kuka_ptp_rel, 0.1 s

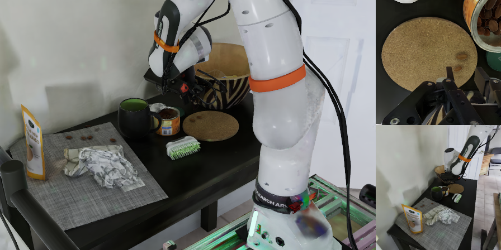R joints 27 22 -38 -134 -9 157 79, 528 -152 86, 6 -28 -96, 98 18 1, 34. Camera -604 737 865, 68 -53 -51, -61 -79 0

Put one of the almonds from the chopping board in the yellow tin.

PTP_REL {A1 -0.41, A2 1.45, A3 0.20, A4 0.75, A5 0.39, A6 0.16, A7 0.79}
GRIP(34.3)
